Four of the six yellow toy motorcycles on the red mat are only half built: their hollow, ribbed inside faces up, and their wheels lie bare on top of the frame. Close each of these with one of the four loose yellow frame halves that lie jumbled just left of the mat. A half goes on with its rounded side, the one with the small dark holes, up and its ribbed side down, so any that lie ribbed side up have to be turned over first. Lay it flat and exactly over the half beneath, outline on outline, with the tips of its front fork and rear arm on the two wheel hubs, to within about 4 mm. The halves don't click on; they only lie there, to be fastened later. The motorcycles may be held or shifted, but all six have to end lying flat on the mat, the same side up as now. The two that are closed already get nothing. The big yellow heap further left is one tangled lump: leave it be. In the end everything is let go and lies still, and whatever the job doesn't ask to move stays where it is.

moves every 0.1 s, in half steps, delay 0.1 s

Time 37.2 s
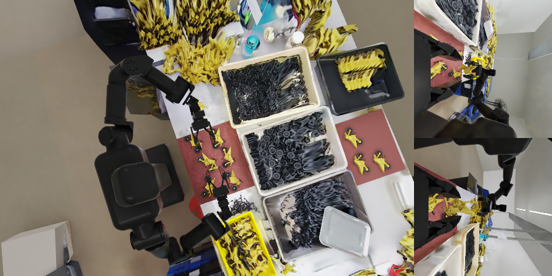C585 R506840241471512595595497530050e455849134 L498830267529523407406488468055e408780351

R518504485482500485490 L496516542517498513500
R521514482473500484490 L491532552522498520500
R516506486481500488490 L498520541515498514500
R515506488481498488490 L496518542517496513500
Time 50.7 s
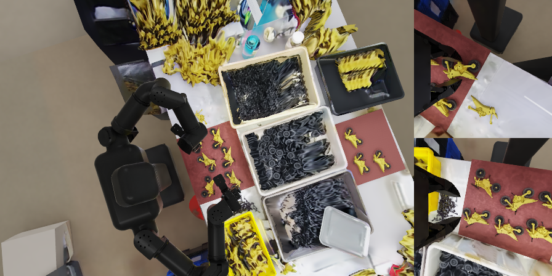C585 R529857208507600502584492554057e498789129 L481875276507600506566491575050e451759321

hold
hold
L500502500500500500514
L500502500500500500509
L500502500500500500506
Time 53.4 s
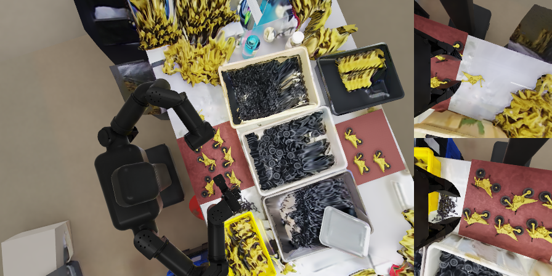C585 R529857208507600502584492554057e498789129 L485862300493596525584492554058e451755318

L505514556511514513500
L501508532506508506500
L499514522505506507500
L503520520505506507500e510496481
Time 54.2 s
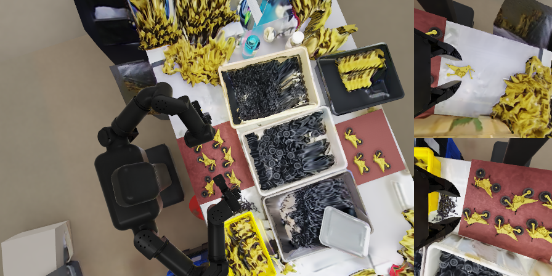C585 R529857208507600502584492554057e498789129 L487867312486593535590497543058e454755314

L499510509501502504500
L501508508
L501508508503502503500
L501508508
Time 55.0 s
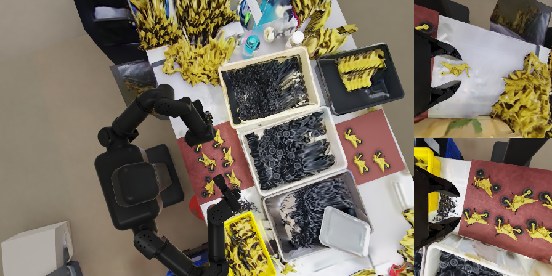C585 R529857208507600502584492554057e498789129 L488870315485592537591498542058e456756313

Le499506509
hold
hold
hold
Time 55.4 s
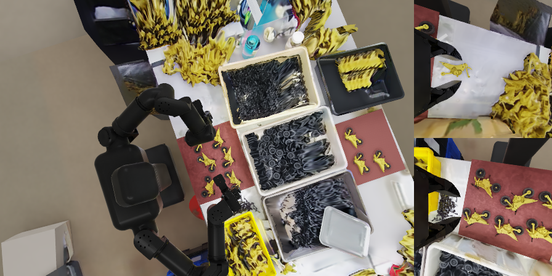C585 R529857208507600502584492554057e498789129 L487870314485592537591498542058e456758313

hold
L498516501499502503500
L497534499498502505500
L496536499
L498530501
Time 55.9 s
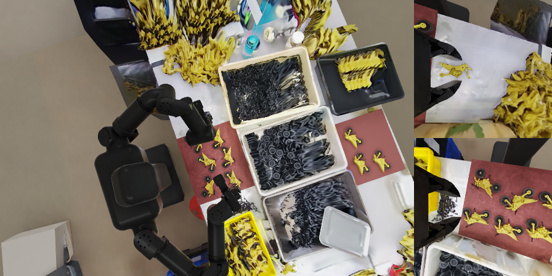C585 R529857208507600502584492554057e498789129 L487875314483592536591501541058e457760313

L501520502
L500514500
L503508501
L502506499e499514509
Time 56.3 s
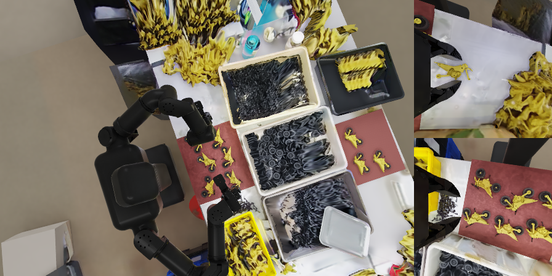C585 R529857208507600502584492554057e498789129 L487878314483592536591501541058e458763314

L503502501500500500480e499512509
L499502498498498501480
L500500500500500500484
L500500500500500500489
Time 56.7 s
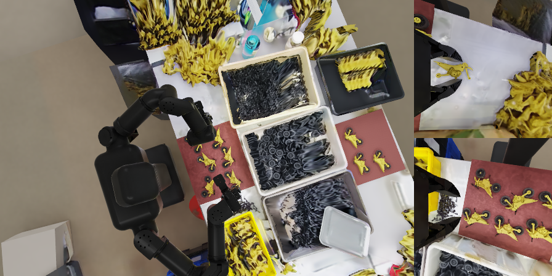C585 R529857208507600502584492554057e498789129 L487878314482592536591501541050e458763314

L500500500500500500489
L500500500500500500489
L500494500
L500488500
L502476499
L503468501
L503458501
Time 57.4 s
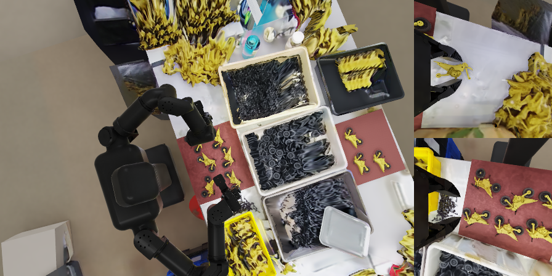C585 R529857208507600502584492554057e498789129 L487874314482592536591502541050e457761314

L501450502
L503468501
L503488501
hold
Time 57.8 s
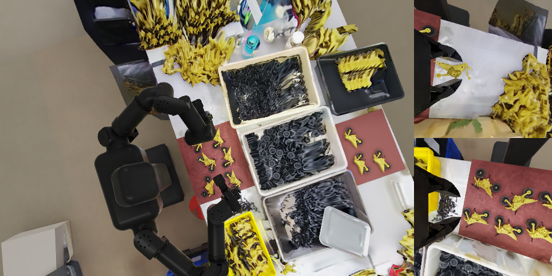C585 R529857208507600502584492554057e498789128 L487868314482592536591501541050e455757315

hold
R496494478501502502500 L501484485498486494490
R495486455501506502500 L504472469495472487490
R495480440501510502500 L512474462495470485490
R492478435501510502500 L511480464496474489490e503486484
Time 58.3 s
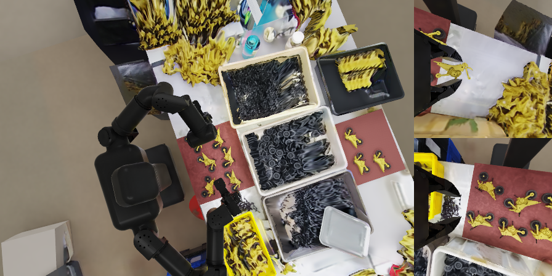C585 R528855200506600502586494551057e494788123 L487864309483593531583496555050e454756315

R494480441501508502500 L508486469497478491490e504476475
R494480443499508503500 L511486477499480490490
R494480436499510503500 L508488474499478490490
R495478432501510502500 L508490469497476491490
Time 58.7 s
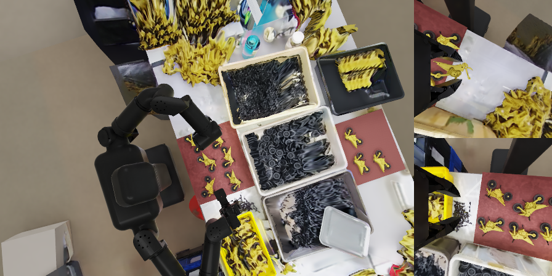C585 R527851186504600501589496545057e485786114 L487862302484595526573493568050e455754312

R497486461501506502500 L509494484498486494490
R497486461501506502500 L508496487500486494490e501486485
R492482443499508503500 L505498473497480492490e500482481
R497478431499512503500 L510494473497478491490
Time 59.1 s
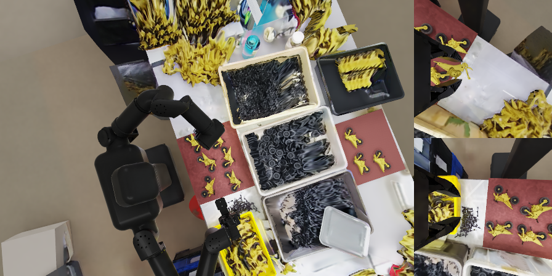C585 R525848175502600501592498540057e477785107 L488861297485597522563492577050e455752309

R499486462 L508496487500486494490
R498486460500506500500 L505498485501486496490
R494482443499508503500 L505500473498480494490e501504502
R496478429499512503500 L509498471497478492490e499506509
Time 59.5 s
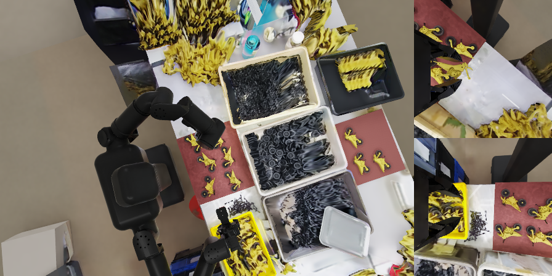C585 R524845165500600500594500535057e469784102 L489860292487597519552490585050e455749307

R500486458500508500500 L506502481496486495490
R502494487 L506502475496480495490
L505502460495468493490
L508500457495466491490e494498508
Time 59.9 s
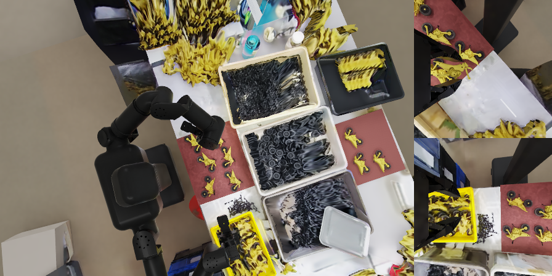C585 R524843160500600500595500532058e464784100 L490861284488598513536492593050e454750308

L506500457495466493490e493506522
L503502450492464494490
L503502448492464494490
L503500456494464496490
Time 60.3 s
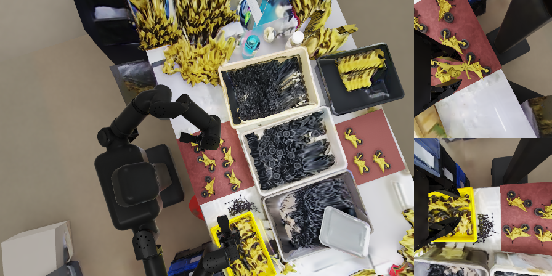C585 R524843160500600500595500532058e464784100 L491861274491599504509497600050e453749310

L503500456494466496490e492512524
L505500454494466496490e493520532
L501502444490464497490
L501500444491464499490
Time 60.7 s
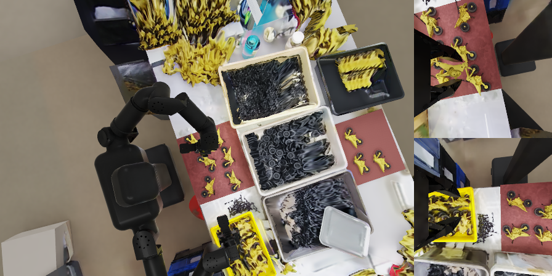C585 R524843160500600500595500532058e464784100 L492861263493600497482502598050e452750313

L501500451491466499490
L503500450491466499490e501516515
L503500448492466501490e504520516
L500502447491466503490
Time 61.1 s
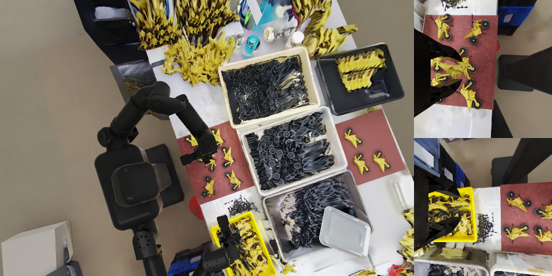C585 R524843160500600500595500532058e464784100 L493860253496599489456508590050e452751313

L500500447490466501490
L502500446490466501490
L501500449491466503490e511522502
L503502448491466503490e514528503
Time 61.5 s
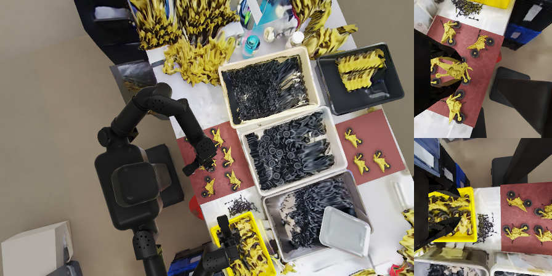C585 R524843160500600500595500532058e464784100 L495860243498598482435513574050e454753313

L499502445489466506490
L501500444489466506490
L502500446489466506490
L502500446489468506490e519534493
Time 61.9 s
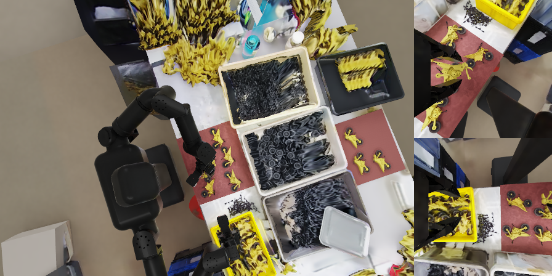C585 R524843160500600500595500532058e464784100 L495860232500596474417515553050e457758312

L502500446487468507490e521542494
L501502442486466509490
L504504446489466510490
L506508447488468508490
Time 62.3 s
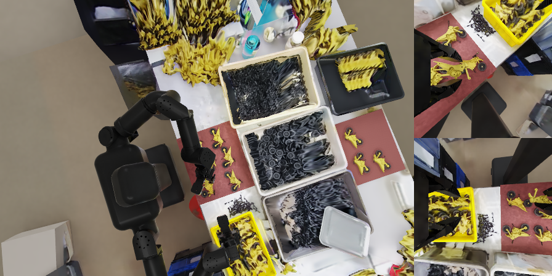C585 R524843160500600500595500532058e464784100 L496861221502594466405512529050e461765310

L507512453488470508490e520554491
L503510471492480507490e514548497
L501516480495490504490
L504522488499494503490
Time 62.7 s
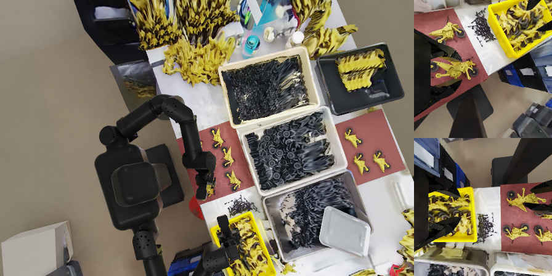C585 R524843160500600500595500532058e464784100 L497863214504592461401510514050e464772307

L503524490
L504522494499496503490
L502518495e503532503
L501514496498496501490e503532503
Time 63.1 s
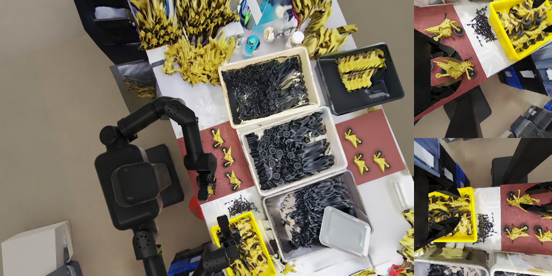C585 R524843160500600500595500532058e464784100 L498867213504592461401509511050e465776306

L500510494
L502512495
L502512495499498503490
L501510496
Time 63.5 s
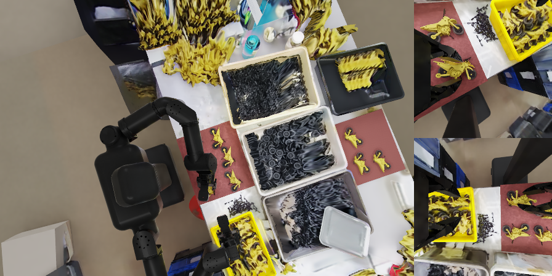C585 R524843160500600500595500532058e464784100 L498869212504591460401508510050e466780306

L501506497e501518502
Le501516502
hold
hold
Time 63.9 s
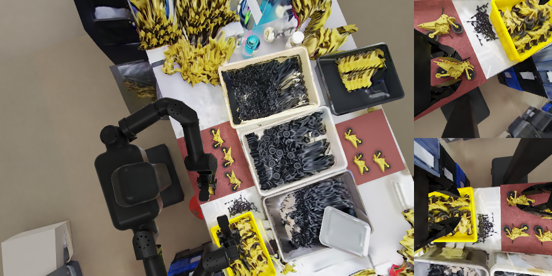C585 R524843160500600500595500532058e464784100 L499870211503591459401508509050e466782306

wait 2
L504506499
L509512495
L508512493
L504510494
